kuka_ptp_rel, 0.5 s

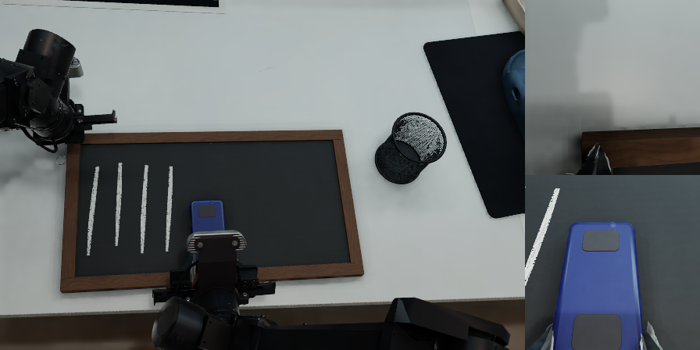R joints 72 98 36 1 50 56, 223 -47 30, 81 5 -59, 5 -100 -2, 51. L joints -17 117 85 -41 1 -19, 426 170 28, 23 -11 -97, 4 -99 12, 0. Camera 9 -1 869, 38 -14 -91, -5 -99 14

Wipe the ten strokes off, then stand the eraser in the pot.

R: PTP_REL {A1 0.31, A2 0.75, A3 1.06, A4 -0.41, A5 0.13, A6 0.33}
R: GRIP(11.7)
L: PTP_REL {A1 -0.02, A2 -0.06, A3 -0.24, A4 0.17, A5 -0.01, A6 -0.02}
